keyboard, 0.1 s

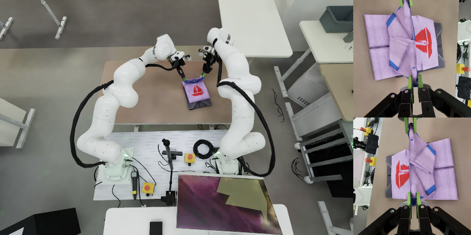R 207 1043 822, -39 71 -59, -19 56 80, 12. L 58 1041 786, 46 78 -43, 19 -56 -81, 12. Camera 1150, 0 91 41, 100 0 0

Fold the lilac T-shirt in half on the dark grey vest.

R> d2 r12 s8 i2 x11 L> d2 r13 s9 i1 j1 x12
